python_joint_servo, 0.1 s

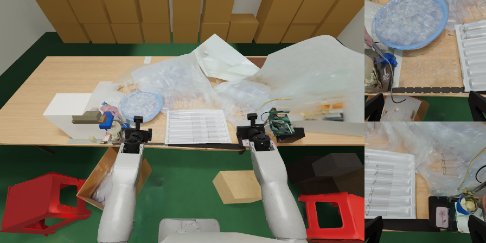R joints 5 -9 -1 97 1 -40 0, 605 -303 353, 80 -11 -60, 0 -98 18, 89. L joints -6 8 1 -98 0 41 0, 590 296 340, 77 10 -63, 0 -99 -15, 89. Torso joints -30. Base. Camera 159 59 1064, 56 0 -83, 0 -100 0
right.servo_j([0.086, -0.158, -0.011, 1.699, 0.019, -0.693, -0.005])
right.gripper.move(0.089)
left.servo_j([-0.113, 0.144, 0.014, -1.711, -0.002, 0.715, -0.008])
left.gripper.move(0.089)
torso.move(-0.030)
base.move(0.000, 0.000, 0.000)

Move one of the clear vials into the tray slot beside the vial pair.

base.move(0.010, 0.004, 0.000)
